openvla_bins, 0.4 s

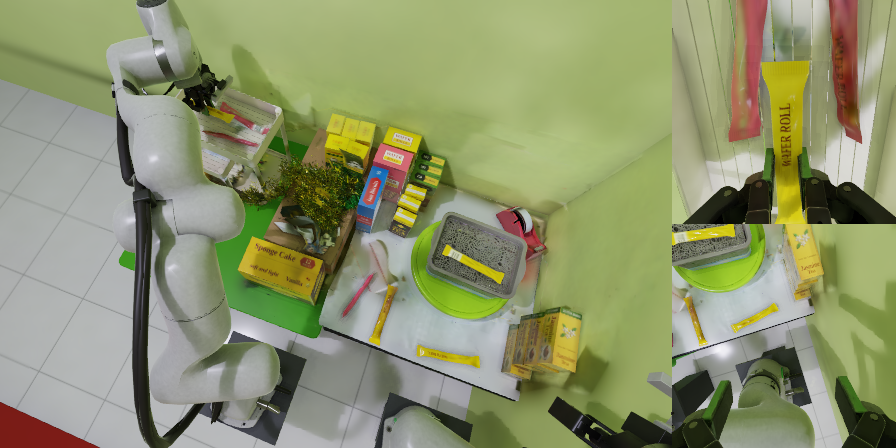R 386 310 553, 15 14 98, 82 54 -21, 91. L -385 -347 1070, 1 37 93, -43 84 -33, 23. Camera 1134, 0 -36 -93

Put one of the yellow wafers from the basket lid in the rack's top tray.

128 128 128 128 128 128 255 128 131 135 128 128 128 66
